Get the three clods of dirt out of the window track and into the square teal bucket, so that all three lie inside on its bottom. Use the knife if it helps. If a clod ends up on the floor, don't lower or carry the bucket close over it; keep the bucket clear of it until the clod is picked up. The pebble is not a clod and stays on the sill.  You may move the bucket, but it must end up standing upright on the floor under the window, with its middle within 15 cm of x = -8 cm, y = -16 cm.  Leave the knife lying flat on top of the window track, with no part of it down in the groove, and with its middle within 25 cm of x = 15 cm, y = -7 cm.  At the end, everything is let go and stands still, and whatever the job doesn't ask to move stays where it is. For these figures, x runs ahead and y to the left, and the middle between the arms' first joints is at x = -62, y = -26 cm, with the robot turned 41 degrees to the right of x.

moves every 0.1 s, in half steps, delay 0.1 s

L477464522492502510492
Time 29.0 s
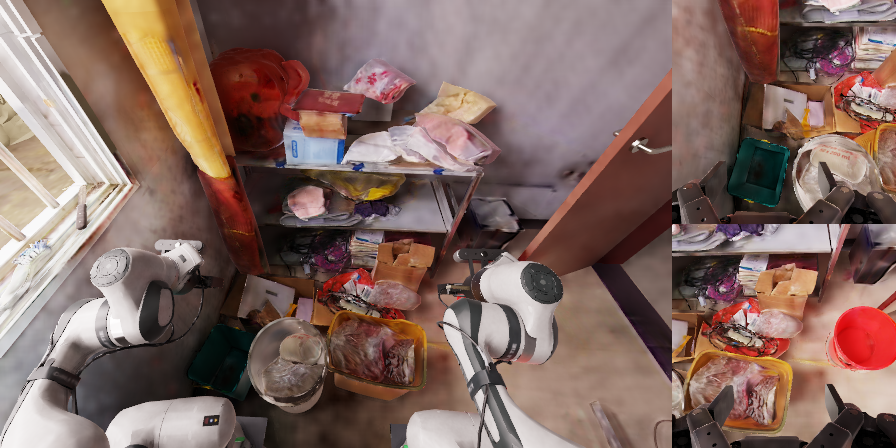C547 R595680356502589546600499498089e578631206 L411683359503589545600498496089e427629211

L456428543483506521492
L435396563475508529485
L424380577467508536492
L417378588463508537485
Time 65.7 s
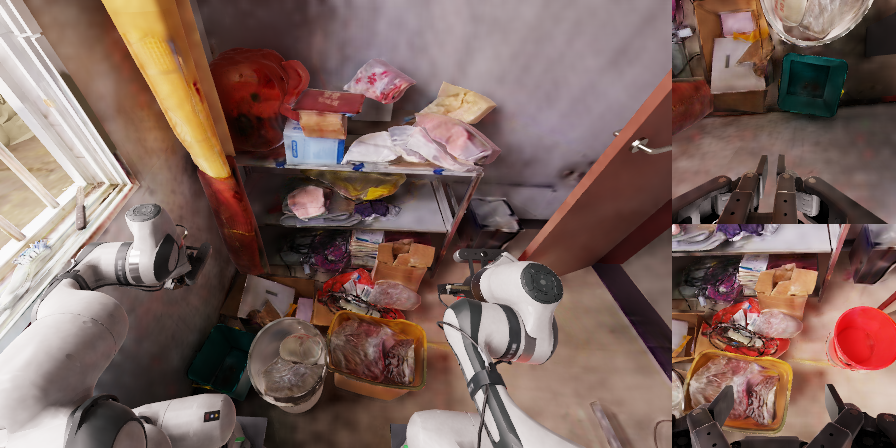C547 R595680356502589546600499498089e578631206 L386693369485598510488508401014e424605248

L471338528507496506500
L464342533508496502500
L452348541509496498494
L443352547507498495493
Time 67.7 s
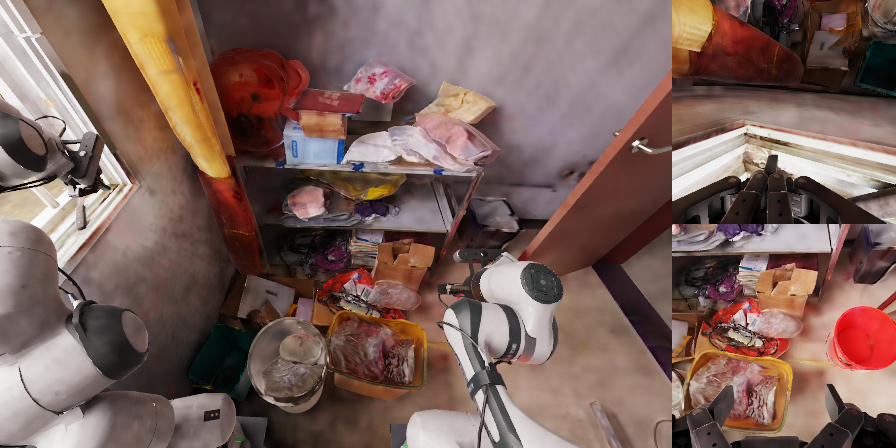C547 R595680356502589546600499498089e578631206 L345627400498591542503542409000e412603278

L474490533512512501500
L475490531512510501500
L475490529512510501500
L473490529510510502500
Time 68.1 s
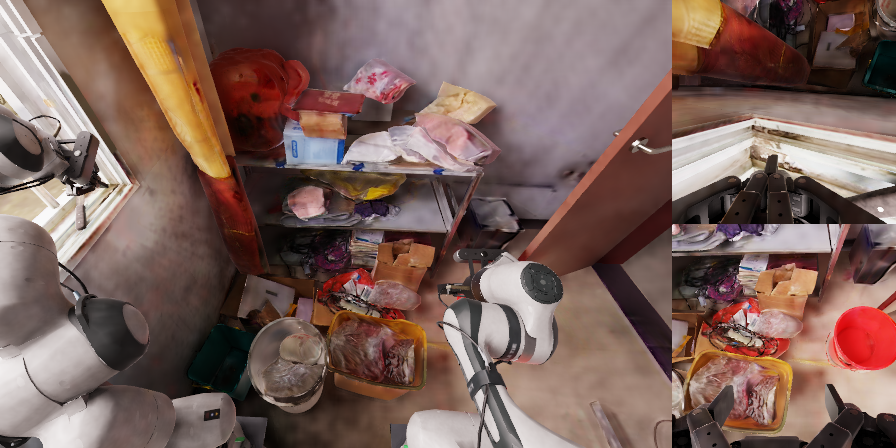C547 R595680356502589546600499498089e578631206 L343627402500590544503544410000e411603280

L478490526510510502500
L482490525507510504500
L487490522507510504500
L487490520507510504500
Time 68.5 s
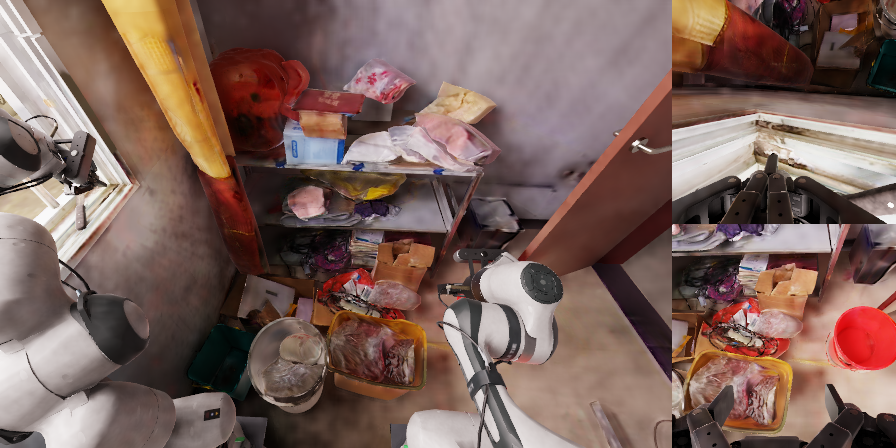C547 R595680356502589546600499498089e578631206 L341627403501589545503545411000e411604281

L490490518507510504500
L488490516507508504500
L488490516507508504500
L491490514507508504500
L491490514505508503500
L491490514505508503500
L491492514505508503500
L491492514505508503500
L491492514505508503500
L491492514505508503500
L491492514505508503500
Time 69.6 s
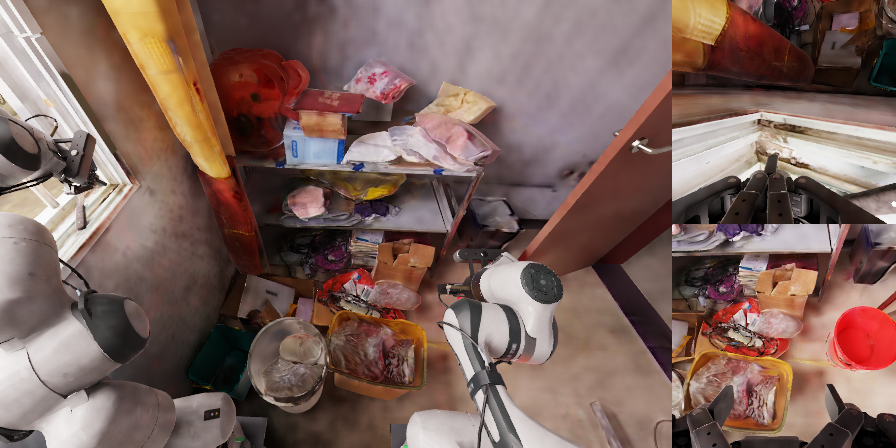C547 R595680356502589546600499498089e578631206 L341627404500589546502546411000e410604282

L491492512505508503500
L494494511504506501500
L498496508
L501498504
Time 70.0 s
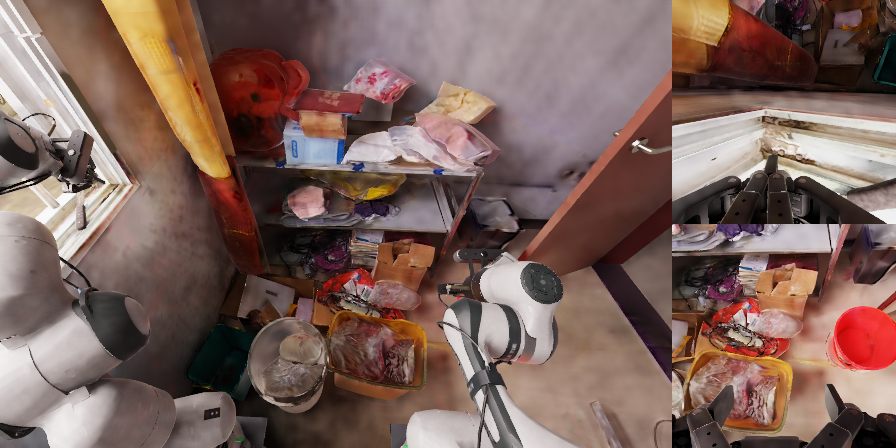C547 R595680356502589546600499498089e578631206 L340626405501588548499548412000e410604282

hold
hold
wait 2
L502512500
L504526501
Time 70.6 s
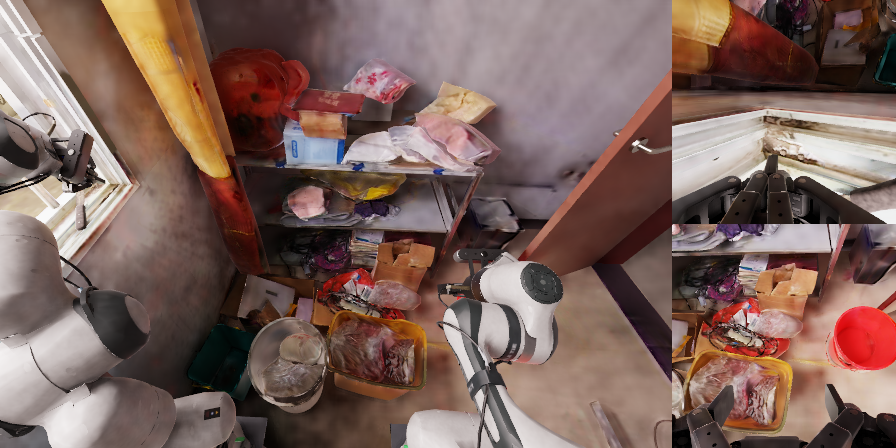C547 R595680356502589546600499498089e578631206 L340626405501588548499548412000e410604283

L506540499
L508550500
L511540496
L513536497
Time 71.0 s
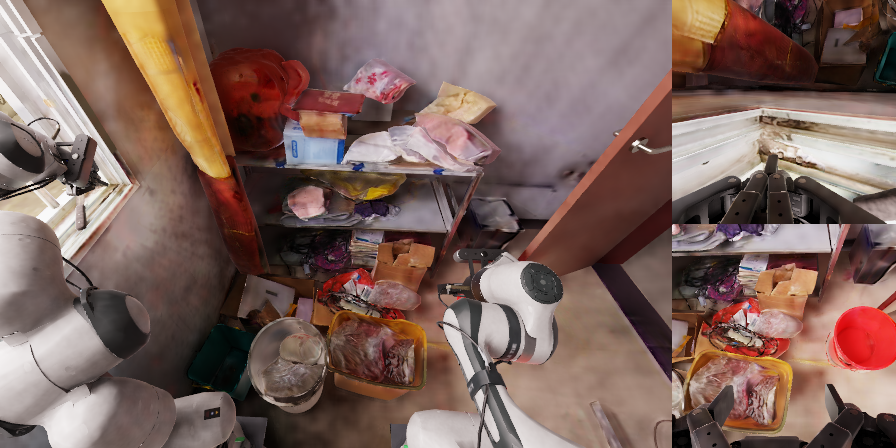C547 R595680356502589546600499498089e578631206 L339631407501588548499548412000e410604283

L515530497
L515522497
L513518495
L510514494
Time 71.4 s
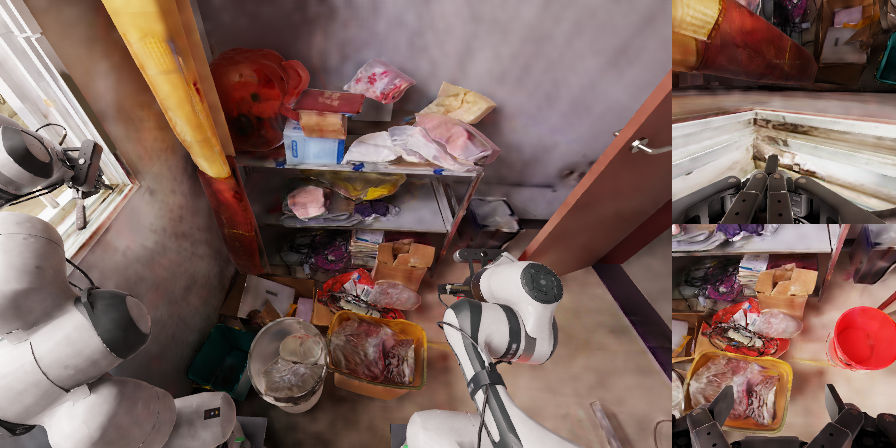C547 R595680356502589546600499498089e578631206 L339635408501588548499548412000e410604283

L506514493
L504514493
L504516493
L504518493
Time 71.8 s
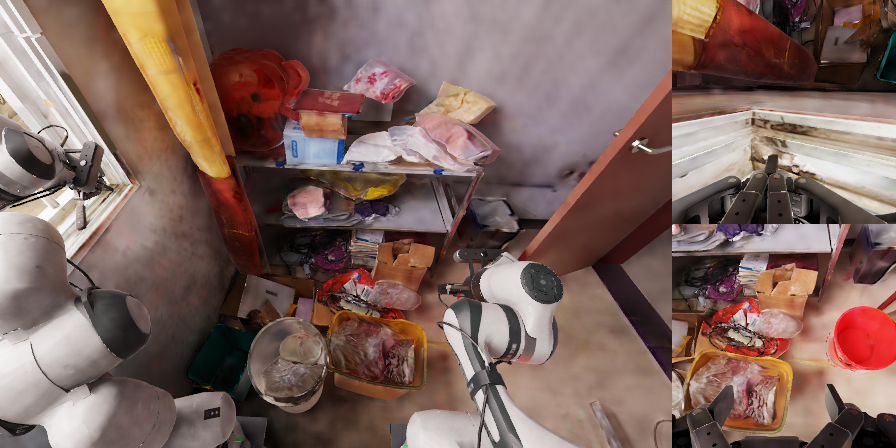C547 R595680356502589546600499498089e578631206 L338636408501588548499548412000e410604283

L506520493
L508520493
L508516493
L508512492
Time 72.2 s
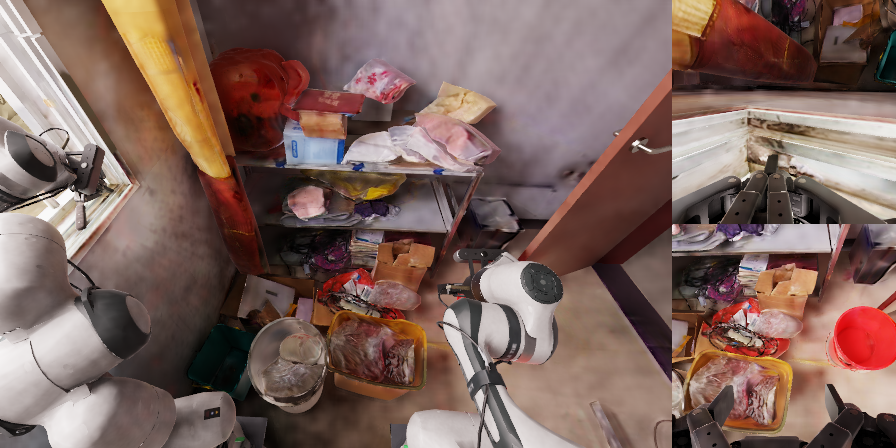C547 R595680356502589546600499498089e578631206 L338637408501588547499547412000e410604283

L508508492
L508508492
L508508492
L508508492
L508508492
L508508492
L508508492
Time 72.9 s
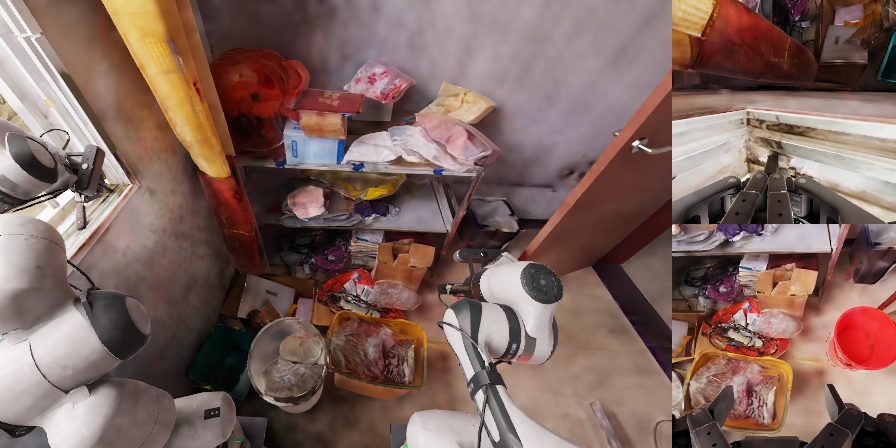C547 R595680356502589546600499498089e578631206 L338637408501587549499549413000e410604282

L508508492
L508508493
L505508495
L505508497
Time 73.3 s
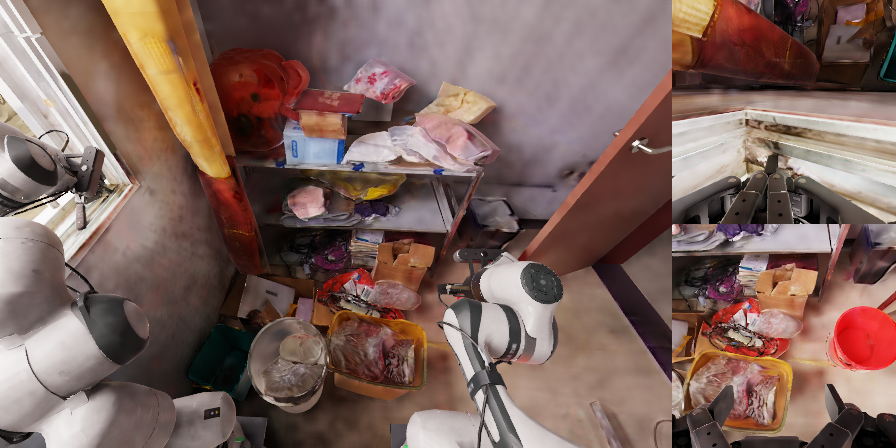C547 R595680356502589546600499498089e578631206 L338637407501587549499549413000e411604281

L505508497
L505508497
L504508499
L504508499
L504508499
L504508499
L504508499
L504508499
L503508495492502500500
L500508490485502501500
L497506485480502500500
L494506482475500501500
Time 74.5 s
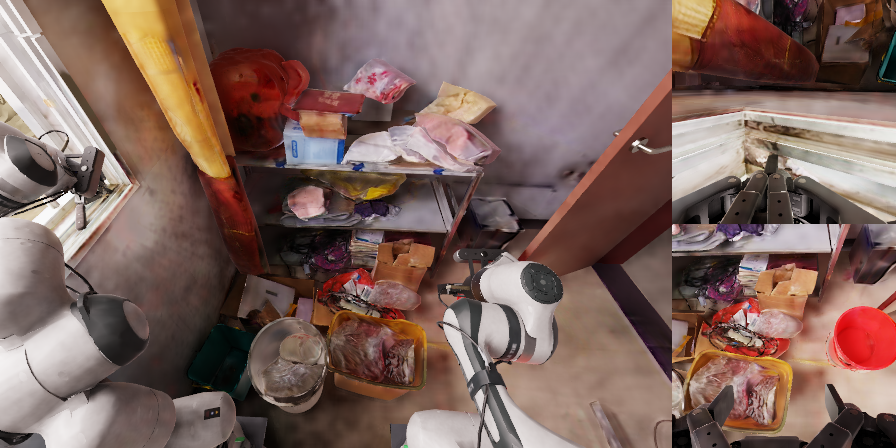C547 R595680356502589546600499498089e578631206 L340637406502588547498547412000e410604281

L487506483471498502500
L481506484469496503500
L478506481465494502500
L476506478461494502500
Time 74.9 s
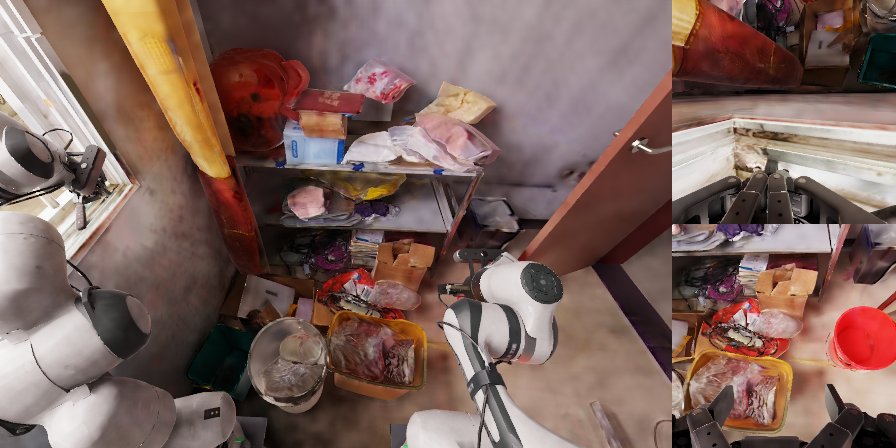C547 R595680356502589546600499498089e578631206 L341638403503592538495538408000e410604285

L475504476460492504500
L475504474462492504500
L475500474464490504500
L475498474467490503500
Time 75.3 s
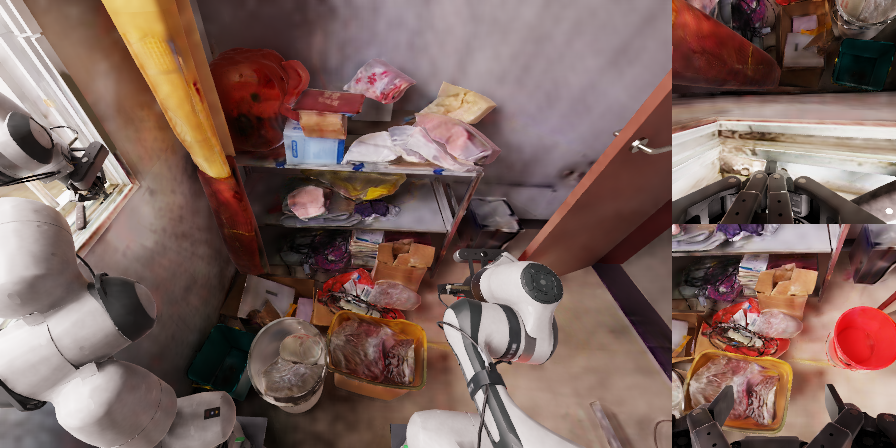C547 R595680356502589546600499498089e578631206 L341638400503597524494524403000e408606292

L479486483473490502500
L482472496481492504500
L484462497485492505514
L487452495486492507511
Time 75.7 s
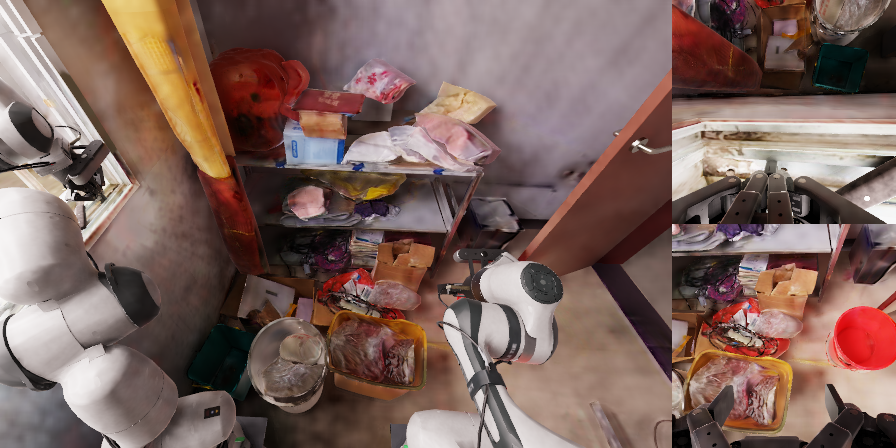C547 R595680356502589546600499498089e578631206 L341637397504599513495514401002e405608298

L490446488488492508524
L493446484488492508514
L492456490490492506513
L491466496494492507505
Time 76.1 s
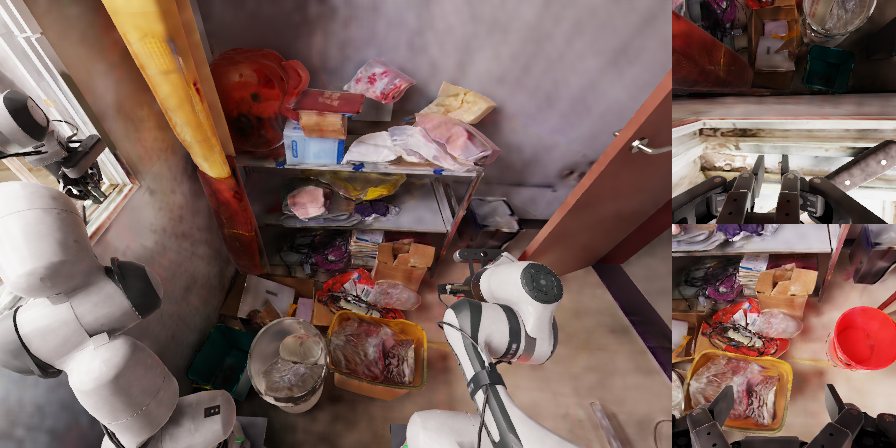C547 R595680356502589546600499498089e578631206 L341632394504600508495508400026e404610302

L485476505496492507500
L484484507499492506500
L484484507499492506500
L485484505499492506500
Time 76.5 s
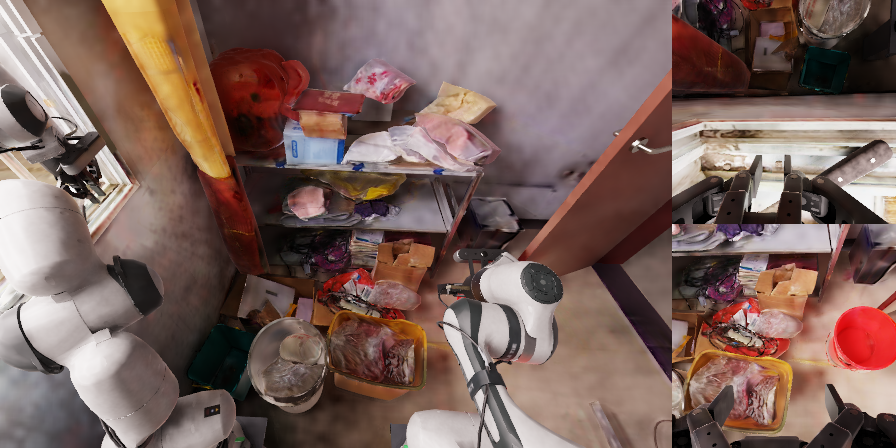C547 R595680356502589546600499498089e578631206 L341632394503600507495507400025e403611303

L485484505499492506500
L487482505499492506500
L487482505499492506500
L487482505499492506500
L487484505499492506500
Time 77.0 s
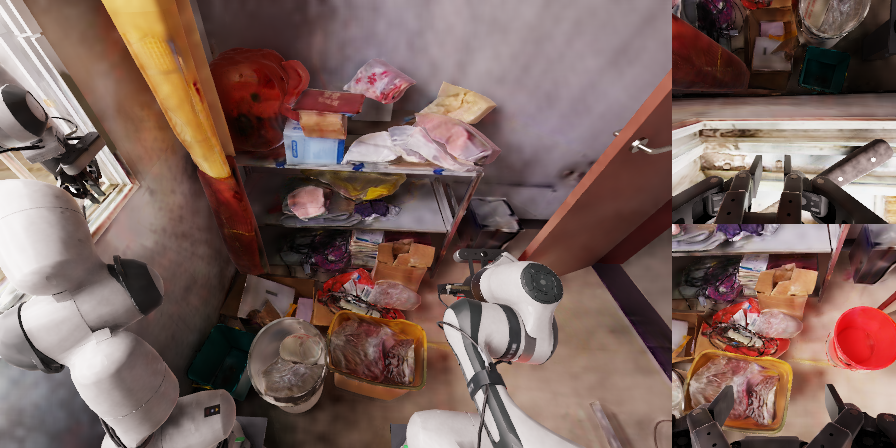C547 R595680356502589546600499498089e578631206 L341631394503600507495507400025e403611303

L487484505499492506500
L487484505499492506500
L485492503497492505500
L484500498495492505500
L480508498491492502500
L480514496491492502500
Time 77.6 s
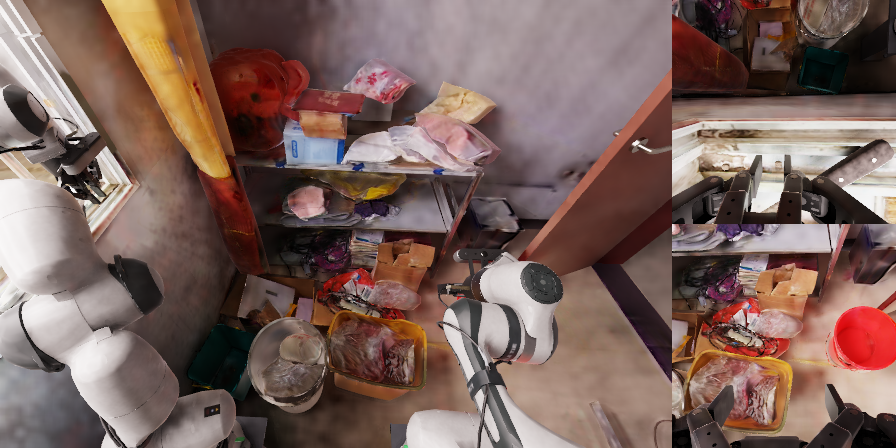C547 R595680356502589546600499498089e578631206 L341633393504600505495506400025e403612304

L480514498491494502500
L484514500491494502500
L485510503493496503500
L485506503495496503500
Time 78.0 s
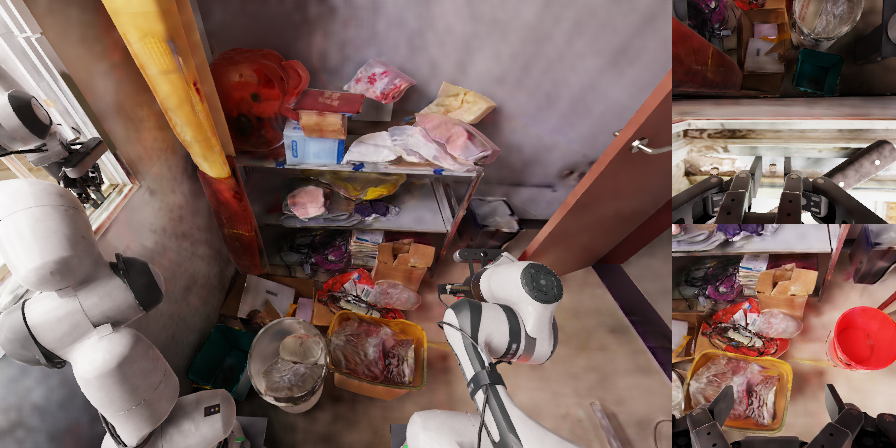C547 R595680356502589546600499498089e578631206 L340637393505600502496502400025e402612305

L487502501497496503500
L488498499499496504500
L488500499
L488502499
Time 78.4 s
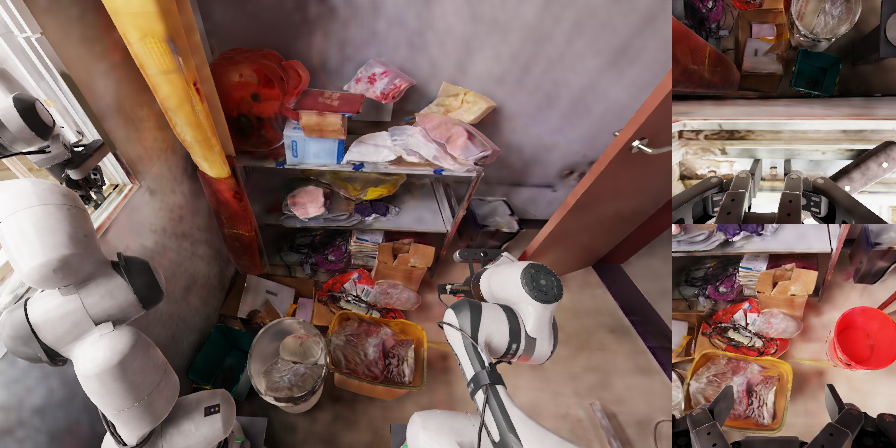C547 R595680356502589546600499498089e578631206 L340638393506600501496501400025e402613306

L488506499
L488510499
L488510499
L488510499
L490510500499496504500
L490510500497496503500
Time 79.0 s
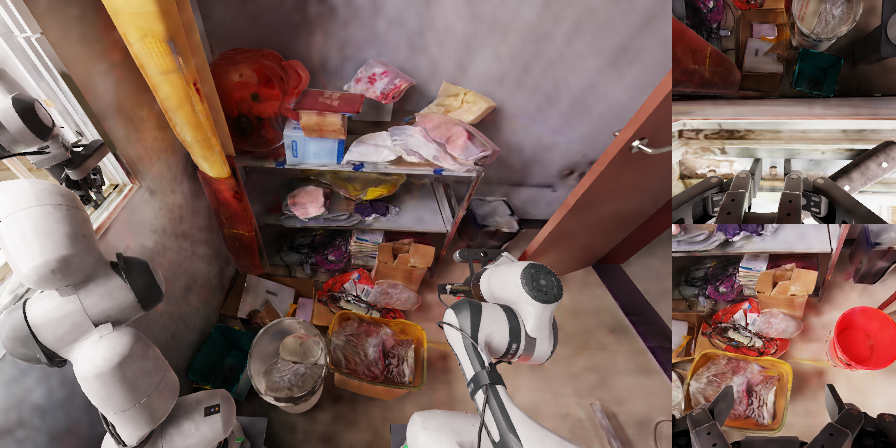C547 R595680356502589546600499498089e578631206 L340638393506600502496502400025e402613306

L490510500497496503500
L490510500497496503500
L490510500497496503500
L490510500497496503500
L490510500497496503500
L490510500497496503500
L490510500497496503500
L490510500497496503500
L490510500497496503500
L490510500497496503474
L490510500497496503474
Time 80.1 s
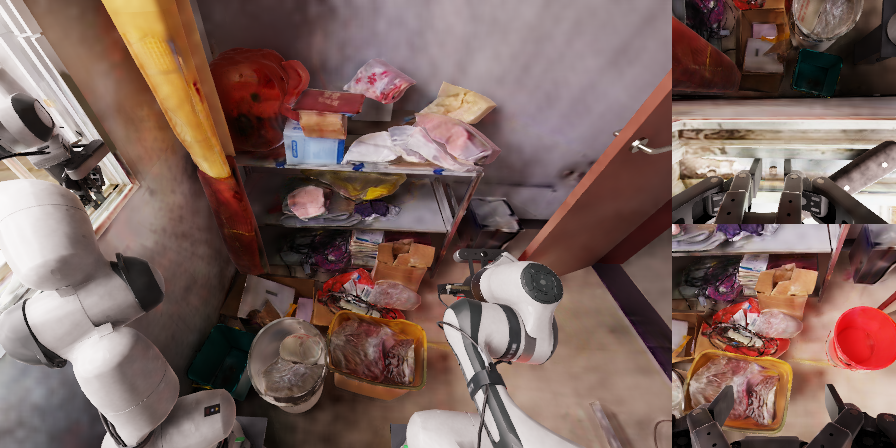C547 R595680356502589546600499498089e578631206 L340638393506600502496502400023e402612305

L490506500497496503477
L489506502497496503486
L491506502497496503493
L491506502497496503493
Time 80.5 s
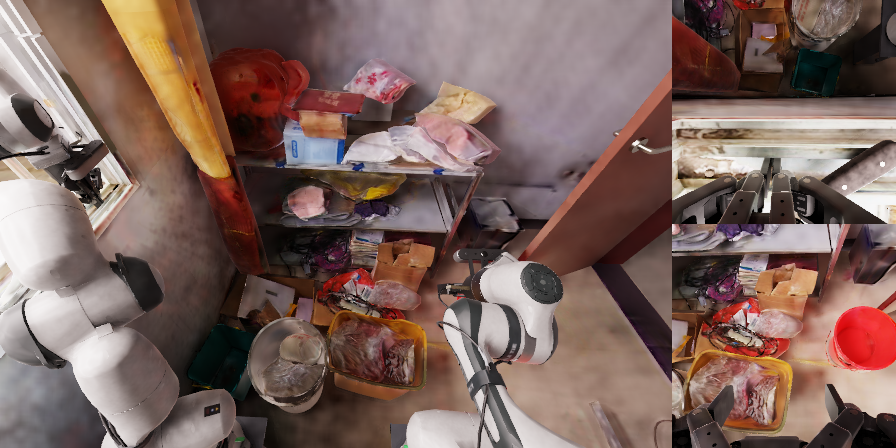C547 R595680356502589546600499498089e578631206 L340638392505600501496501400007e402612305

L491506502497496503493
L491506502
L491506502
L491506502
L491506502
L489488502
L489470502
L494440501510496508493
L495412503522496513493
L497422503522496511493
L500440500517496508493
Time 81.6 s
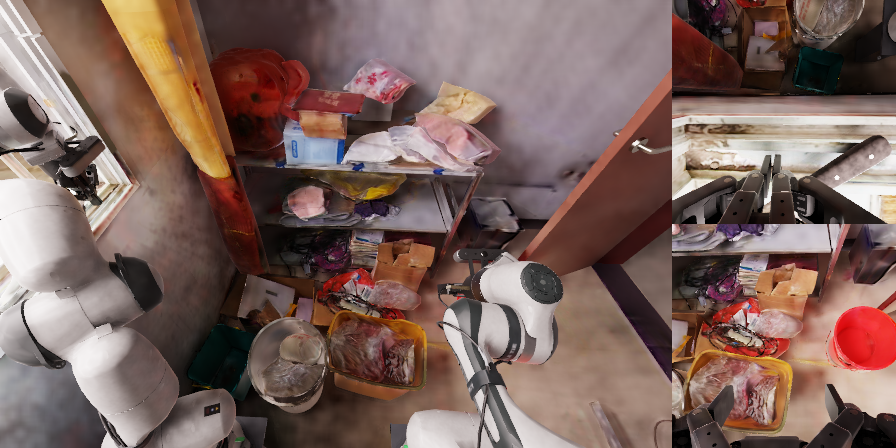C547 R595680356502589546600499498089e578631206 L339631392503600506497506400007e402612304

L502462502511496505493
L500482510507496504493
L499490514505496503493
L499490514503496503493
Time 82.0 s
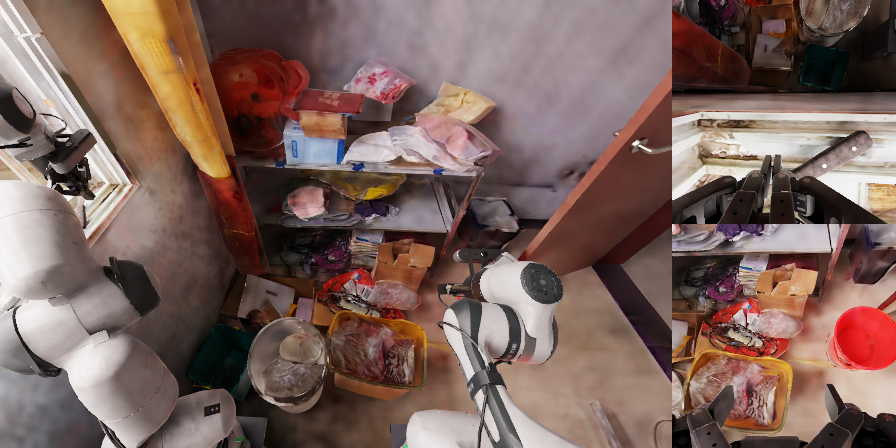C547 R595680356502589546600499498089e578631206 L340628390502600508497508400007e403611302

L499488512505496503493
L499486512505496503493
L499486512505496503493
L499486512505496503493
L499486512505496503493
L499486512505496503493
L502486511503496503493
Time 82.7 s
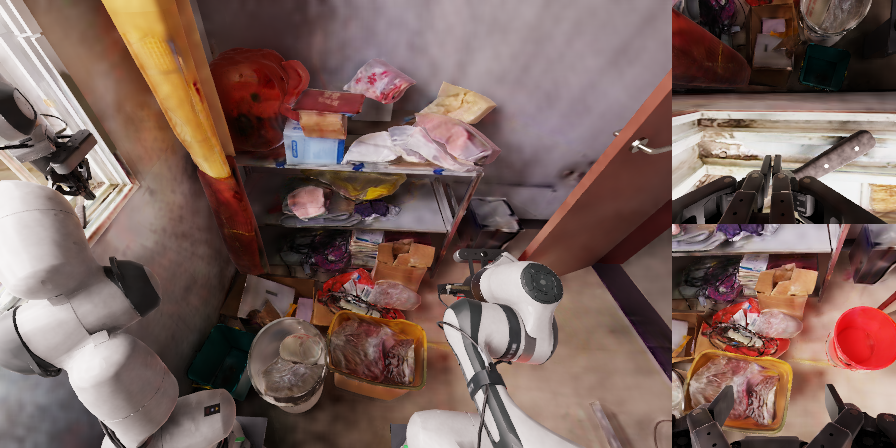C547 R595680356502589546600499498089e578631206 L339628391501600509497509400007e403611302

L503488507
L503490505
L499492504
L500492502
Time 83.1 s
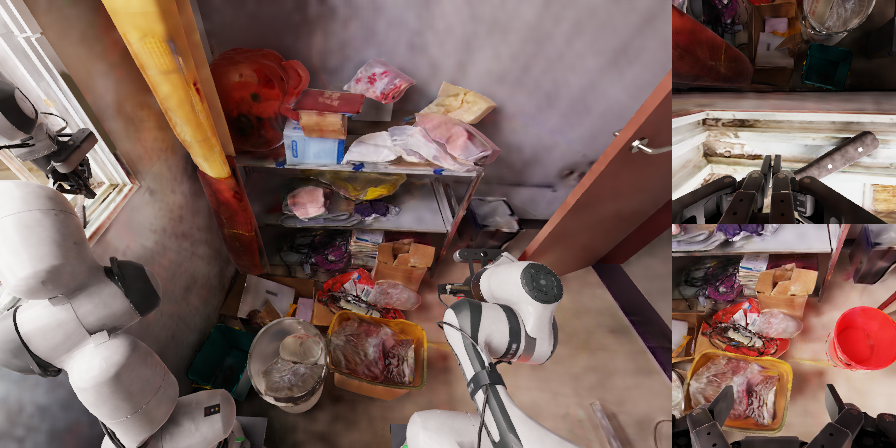C547 R595680356502589546600499498089e578631206 L340628392501600510498510401007e403611302

L500492502
L500492502
L500492502
L500492502
L500492502
L500494502
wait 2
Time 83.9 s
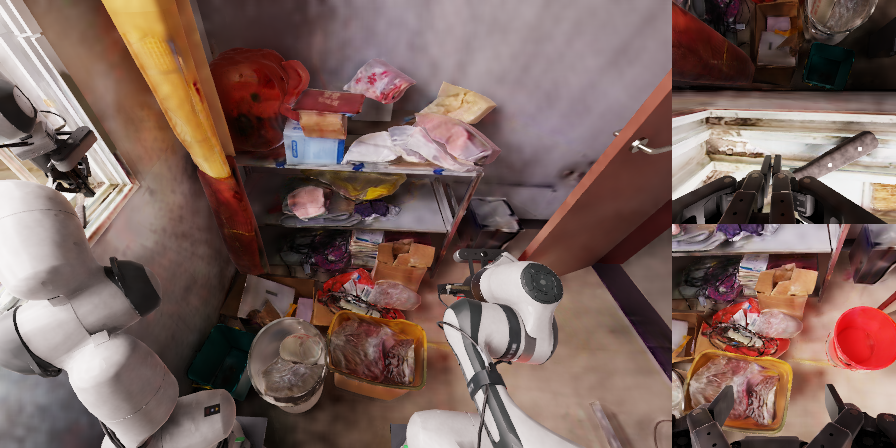C547 R595680356502589546600499498089e578631206 L340627392500599510498510401007e403610302

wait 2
L529498498503498505493
L557494494506494510493
L583492486509492514493
L583494475507494514493
